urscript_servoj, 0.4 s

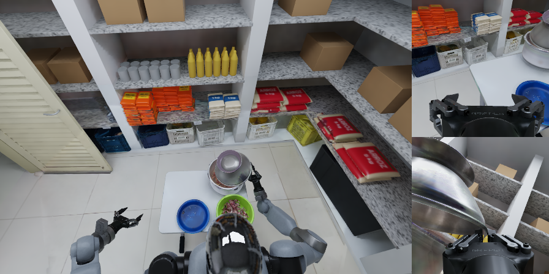R joints -49 48 -21 75 -6 39 49, 604 -260 197, 83 21 51, -6 -88 47, 9. L joints 143 -52 -113 -121 -53 34 53, 298 453 266, 73 -33 -59, -40 -92 2, 102. Camera -92 57 1283, 66 -1 -75, -5 -100 -3
servoj([-0.8507, 0.8335, -0.3632, 1.3034, -0.0960, 0.6753, 0.8628]) # right
rq_move(231) # right
servoj([2.5002, -0.9087, -1.9664, -2.1173, -0.9173, 0.5959, 0.9184]) # left
rq_move(0) # left

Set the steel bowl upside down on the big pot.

servoj([-0.8516, 0.8694, -0.3741, 1.2319, -0.1336, 0.7157, 0.8865]) # right
rq_move(255) # right
